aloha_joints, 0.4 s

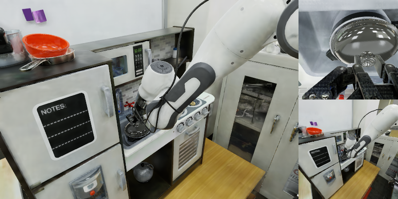R joints 4 46 1 -97 -15 171 18, 784 71 31, 48 0 -88, 0 100 0, 28. Camera 219 452 518, 68 -55 -48, -65 -76 -4
[0.066, 0.799, 0.012, -1.692, -0.257, 2.983, 0.314, 0.32]

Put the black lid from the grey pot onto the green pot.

[0.030, 0.720, 0.045, -1.710, -0.245, 2.903, 0.278, 0.00]
